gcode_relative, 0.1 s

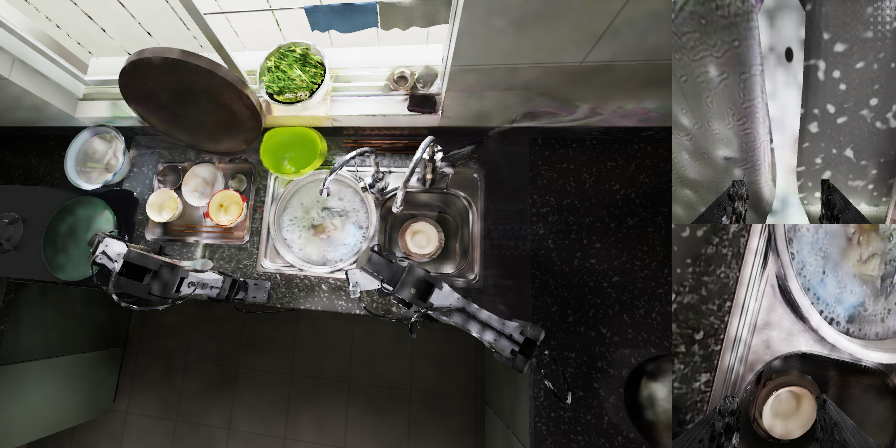R 80 -139 171, 18 38 -91, 93 24 29, 36. L 70 552 64, -1 -4 -100, 100 -3 -1, 35. Camera -6 -211 1155, 20 19 -96, 9 -98 -17

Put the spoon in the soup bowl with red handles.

T1 G91 G1 X0.0 Y0.0 Z0.0 A0.0 B0.0 C0.0 S36.3
T2 G91 G1 X0.0 Y0.0 Z0.0 A0.0 B0.0 C0.0 S35.7
